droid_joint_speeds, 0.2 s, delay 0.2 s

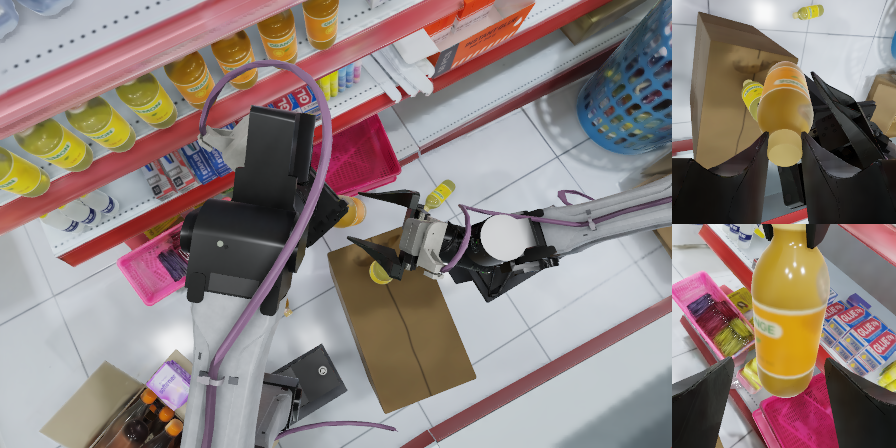R joints 72 57 15 44 26 -22, 182 6 621, 70 72 2, 66 -66 36, 68. L joints -39 82 96 -77 4 -52, 199 51 703, 30 -35 -89, 13 -91 40, 23. Camera 78 109 1229, 18 -11 -98, -50 -87 0

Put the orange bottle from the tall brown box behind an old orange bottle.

[-0.01, 0.04, 0.00, 0.04, -0.01, -0.01, 0.22, 0.00, 0.00, 0.00, 0.00, 0.00, 0.00, 1.00]
